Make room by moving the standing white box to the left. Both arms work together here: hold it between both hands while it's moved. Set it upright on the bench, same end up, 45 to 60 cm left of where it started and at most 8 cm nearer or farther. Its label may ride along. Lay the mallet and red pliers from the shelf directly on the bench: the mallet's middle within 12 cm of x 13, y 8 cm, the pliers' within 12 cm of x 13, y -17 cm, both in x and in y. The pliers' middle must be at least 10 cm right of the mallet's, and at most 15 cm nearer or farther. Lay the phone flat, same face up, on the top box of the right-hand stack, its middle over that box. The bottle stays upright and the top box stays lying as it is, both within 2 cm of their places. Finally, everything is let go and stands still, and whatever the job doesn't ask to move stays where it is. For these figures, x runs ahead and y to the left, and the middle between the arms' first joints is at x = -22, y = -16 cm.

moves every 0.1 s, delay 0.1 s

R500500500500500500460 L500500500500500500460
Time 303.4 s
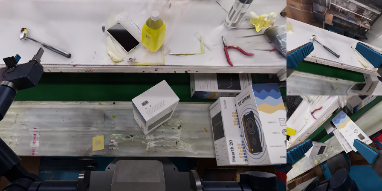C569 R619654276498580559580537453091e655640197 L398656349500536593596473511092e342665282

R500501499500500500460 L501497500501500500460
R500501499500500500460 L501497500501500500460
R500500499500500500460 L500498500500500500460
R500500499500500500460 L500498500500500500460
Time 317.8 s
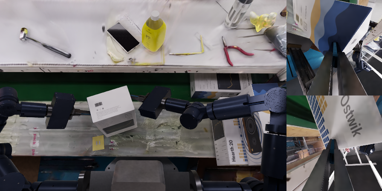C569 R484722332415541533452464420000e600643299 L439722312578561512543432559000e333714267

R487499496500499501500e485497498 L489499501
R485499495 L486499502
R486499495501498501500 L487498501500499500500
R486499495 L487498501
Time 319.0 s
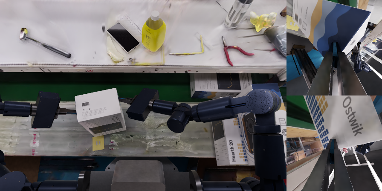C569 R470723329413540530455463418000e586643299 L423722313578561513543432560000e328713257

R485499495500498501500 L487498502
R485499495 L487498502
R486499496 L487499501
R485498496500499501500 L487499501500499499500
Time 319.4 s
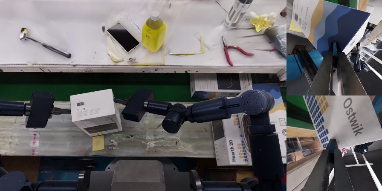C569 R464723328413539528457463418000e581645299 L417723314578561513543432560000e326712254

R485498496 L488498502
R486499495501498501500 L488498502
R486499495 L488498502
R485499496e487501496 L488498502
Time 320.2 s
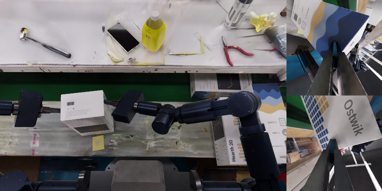C569 R453723326411538526459462417000e573647298 L405723315578561514543432560000e324711249

R486499496501498501500 L489498502
R485498496 L488498502500499500500
R485498496 L487498502
R485499495500498501500 L488498502
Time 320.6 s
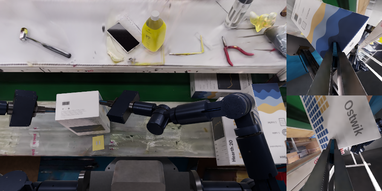C569 R448723325411537525461462416000e569649297 L399723316577562514543433560000e324710247

R485499496 L488498502
R486499496 L489498502
R486498496501498501500 L489498501
R485498496 L489498500
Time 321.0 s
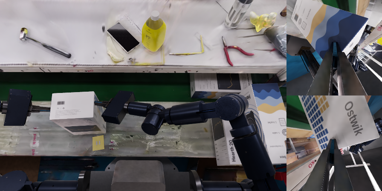C569 R442723325410536524462462416000e565651296 L393723316577562514543433560000e323709246

R484499496e488505497 L488497499
R484499496 L488497499
R500500500 L500500500
R500500500 L500500500
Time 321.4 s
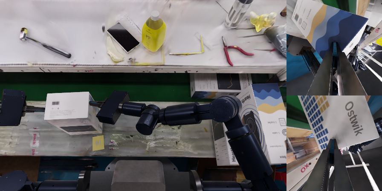C569 R437723324410536523463462415000e561653296 L388723316577562515542433561000e323708245

R500499501 L493499499
R507499501 L490498498
R507498502 L493499498
R502498501 L497500499
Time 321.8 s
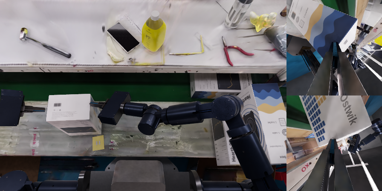C569 R439723323409535522464462415000e563653297 L387722316578560515542432560000e322708245

L499500500
hold
hold
hold
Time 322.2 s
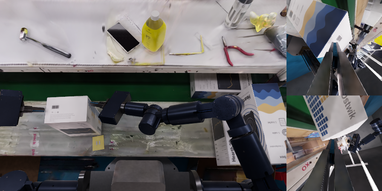C569 R439722323409535522465462415000e564653297 L386722316578560515542432560000e322708244

hold
R499504499 L495501502
R499508499 L489503503
R499509498 L488503503
R498509498 L490505504
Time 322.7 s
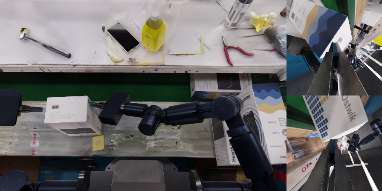C569 R439724323409535522465462415000e563654297 L383722316579560515541431560000e322708244

R498510497 L492509504
R498509497 L493508502
R498509498 L497509501
R498510498 L501512501
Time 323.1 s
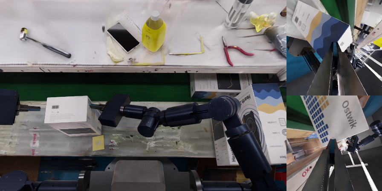C569 R438728322409535522465462415000e561657298 L380725317579560515541431560000e323709245

R498508498 L501510500
R499507498 L501509500
R499508498 L502509500
R498508498 L502509500
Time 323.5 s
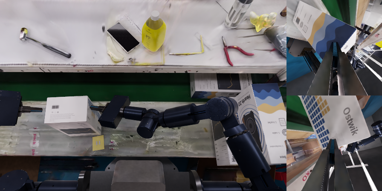C569 R437731321409535522465462415000e560659298 L380729318579560515541431560000e323710243

R499505498 L501507500
R499505499 L501506500
R499505499 L501506500
R499505498 L501507500
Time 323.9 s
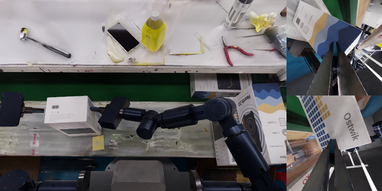C569 R437734321409535522465462415000e559661298 L381732318579560515541431560000e323710242

R499505499 L501506500
R499505499 L501505500
R499503499 L501504500
R498501500 L502502500
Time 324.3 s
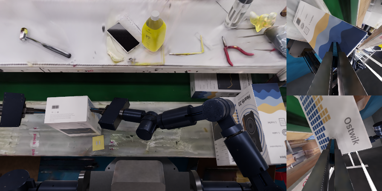C569 R436736320409535522465462415000e558663298 L381735318579560515541432560000e323711242

R497500500 L503500500
R496500500 L504500501
R496501499 L504500501
R498501500 L502500500
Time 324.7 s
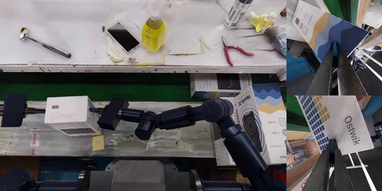C569 R435735320409535522465462414000e557663298 L383735318579560515541431560000e323711242

R499499500 L502499500
R498499499 L502499500
R498499499 L502499500
R498499499 L502499500
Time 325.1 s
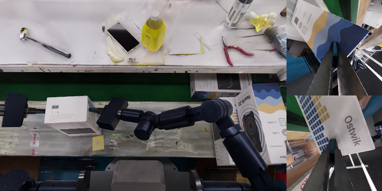C569 R434736320409535522465462415000e557663298 L383735318579560515541431560000e323711242

R498500500 L502499500
R498499500 L502498500
R498497499 L502497501
R498496499 L502496501
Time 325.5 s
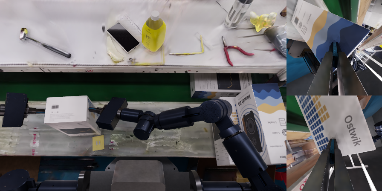C569 R434736321409535522464462414000e556663297 L384735318578561515542432560000e323711242

R499496499 L502496500
R499497500 L502497500
L501498500
hold
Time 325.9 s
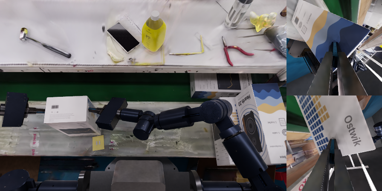C569 R434735320409536522464462415000e556662297 L384734318578561515542432560000e323711242

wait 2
R499497500 L501496500
R499494499 L502494500
R499491499 L502492500
R499490500 L501490500
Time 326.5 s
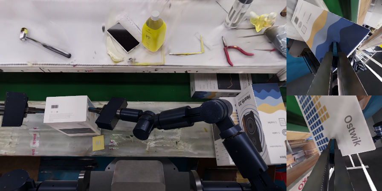C569 R434734320409536522464462415000e556661296 L384733318578561515542432561000e323711243

R495490500 L497490500
R491491500 L494491500
R488494499 L490493500
R486496498 L488496500
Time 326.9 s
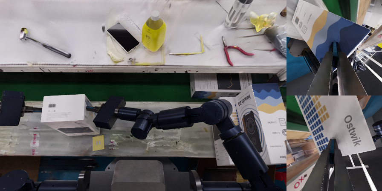C569 R431731321409536522464462415000e555659295 L382730318578561514542433561000e323710243

R486497498 L488497500
R490498498 L492497501
R490500498 L493499501
R487501499 L489500500
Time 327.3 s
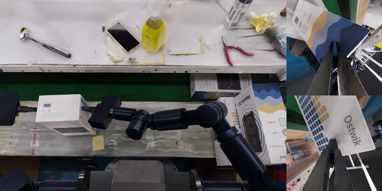C569 R426730320409536522464462415000e551660293 L377729318578561515542432561000e323709244

R486501499 L488501500
R490500498 L492500500
R491504498 L493503500
R490508499 L492507500
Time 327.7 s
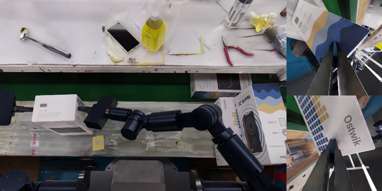C569 R422731320409536522464462415000e548663291 L372730318578561515542432561000e322709244

R492506499 L495505500
R497505498 L499504500
R500507499 L500507500
R501507499 L500507500
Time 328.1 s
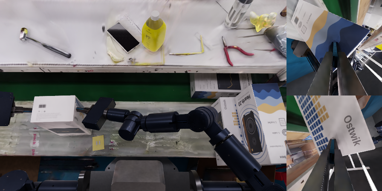C569 R420734320409536522464462415000e546667291 L370733318578561515542432560000e323709244

R501507500 L499506500
R502503500 L497503500
R504501500 L495502500
R511494501 L490495500
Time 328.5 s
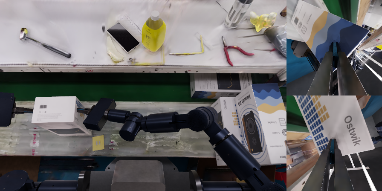C569 R420735319409535522465462415000e547667292 L369735318578561515542432560000e323709243

R518487501 L485489500
R524480502500501500528 L477481500500500501530
R528478500500501500528 L470475499500500501530
R517485502500500500514 L482483500501500500516
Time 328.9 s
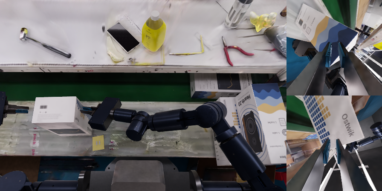C569 R428730319409535522464462415020e552661293 L362729318578560514542432560023e323707246

R504495502 L496494501
hold
hold
hold
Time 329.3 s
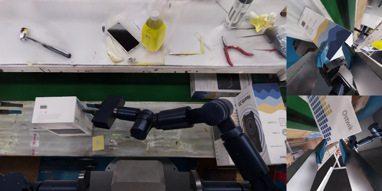C569 R431727320409535522464462415028e556655294 L358726318578560515541431560031e323705248

R507485504499502499500
R513471507499503498500
R525467515498504496500
R535469520496506495500
R538469523496507495500
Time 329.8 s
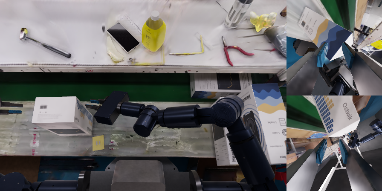C569 R439717324412540525458461418028e561644290 L358726318578560515541431560031e323705248

R538470522496506495500
R539469522496507495500
R539469522496507494500e525471482
R539470521496506494500
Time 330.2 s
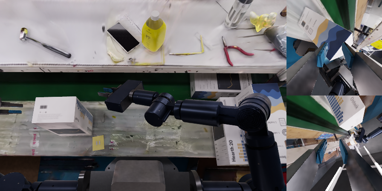C569 R455704333418549531447459426028e572630284 L358726318578560515541431560031e323705248

R539470521496506495500
R539469521496507495500
R538469521496507494500
R537471521496506494500e527494499
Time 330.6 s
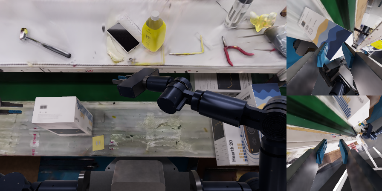C569 R472692342426558535437460434028e582621278 L358726318578560515541431560031e323705248

R539471521495506495500e528497503
R524484514499503496500
R505495503
hold
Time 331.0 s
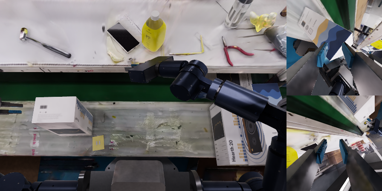C569 R484683349432564537430460441028e589619277 L358726318578560515541431560031e323705248

hold
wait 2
R511503507500502498500e502499498
R541509526501507493500e506497495
R580514546501513487500e510494492
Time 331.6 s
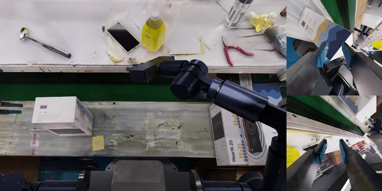C569 R488684351435566539427462442028e590619276 L358726318578560515541431560031e323705248

R616514556500519482500e514493489
R642509552499523480500e517492487
R655502539497524480500e519493486
R652495521495524483500e519494487
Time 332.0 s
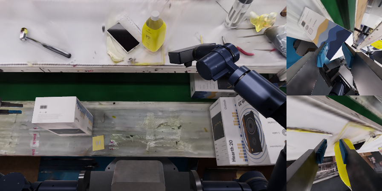C569 R541689372469580552407485467027e596616272 L358726318578560515541431560031e323705248

R632492504495521487500e517495488
R602492494495517491500e514497490
R562494493497511495500e509498494
R523498497499504498500e503499497
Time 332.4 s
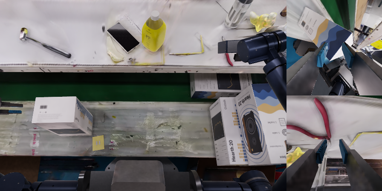C569 R592686374499586551400501496027e602614267 L358726318578560515541431560031e323705248

R504500500
hold
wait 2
R499506500499500501500
R498512500498500502500
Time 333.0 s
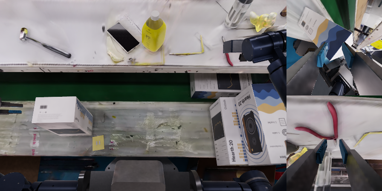C569 R595686374501587550400502498027e603614267 L358726318578560515541431560031e323705248

R497513500497501502500
R497513500497501502500e510506510
R498514501e513506509
R500515501498500501500
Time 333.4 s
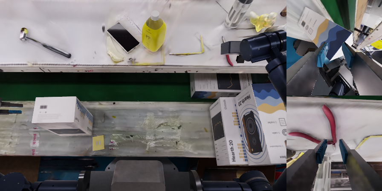C569 R594692374499588547400499498027e605616270 L358726318578560515541431560031e323705248

R499514502
R499514502
R500511502
R500508502
